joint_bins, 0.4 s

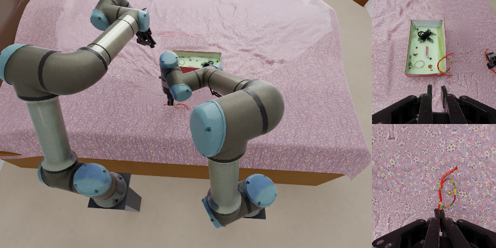R joints 116 -70 107 -129 -89 -66, 445 64 60, 0 2 -100, -100 -5 0, 3. L joints 79 -61 75 -109 -120 -97, 690 176 215, -3 -50 -87, -100 7 0, 18. Camera -159 -45 1004, 46 2 -89, 6 -100 0

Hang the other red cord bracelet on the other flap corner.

88 108 131 135 165 90 0 128 128 128 128 128 128 51
